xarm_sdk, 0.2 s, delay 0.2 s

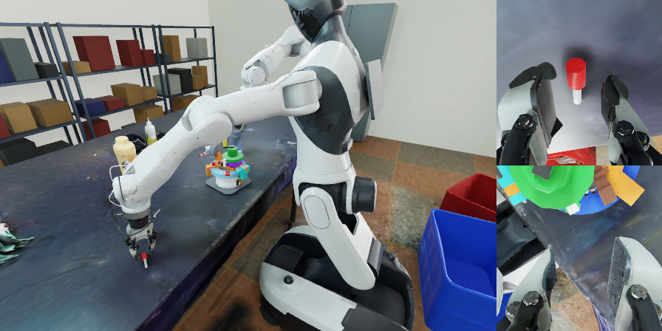R 348 44 277, 13 24 -96, 86 -51 -1, 41. L 340 656 25, -6 12 -99, -49 -87 -8, 33. Camera -279 985 684, 46 -75 -47, -85 -53 0
right.set_servo_cartesian([348.1, 44.1, 276.7, -179.6, -15.8, 59.5])
right.set_gripper_position(291)
left.set_servo_cartesian([339.8, 656.0, 25.5, -175.4, 6.4, -28.9])
left.set_gripper_position(236)

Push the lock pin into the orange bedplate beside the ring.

right.set_servo_cartesian([348.1, 43.9, 276.8, -179.6, -15.8, 59.5])
right.set_gripper_position(297)
left.set_servo_cartesian([339.5, 656.7, 14.5, -175.5, 6.3, -28.8])
left.set_gripper_position(240)
